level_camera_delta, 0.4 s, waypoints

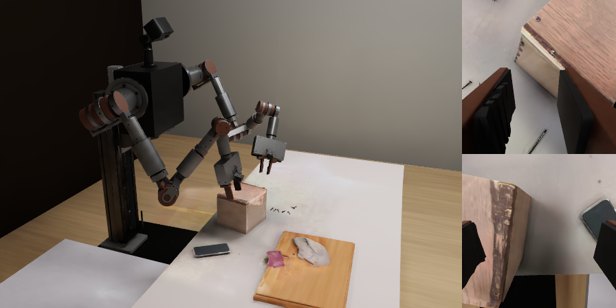R 11 735 1577, 21 98 -4, -40 4 -91, 72. L 151 733 1792, -19 82 -54, -95 -28 -9, 26. Camera 936, 0 34 94, 100 0 0

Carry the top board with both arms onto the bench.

R520514563504519495500 L474502478512438527500
